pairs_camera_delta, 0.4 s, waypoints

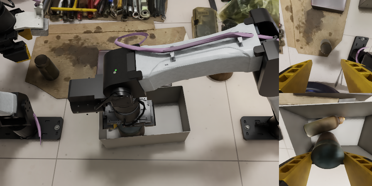R -24 71 643, 3 40 92, 100 -8 0, 68. L -313 -130 711, 21 45 87, 16 86 -48, 69. Camera 707, -5 -47 -88

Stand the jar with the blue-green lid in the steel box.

R: position x=-18 y=+4 z=+8 rotation rx=-0.1 ry=+1.4 rz=-0.7 grip=-41 | L: position x=+0 y=+0 z=+0 grip=+1
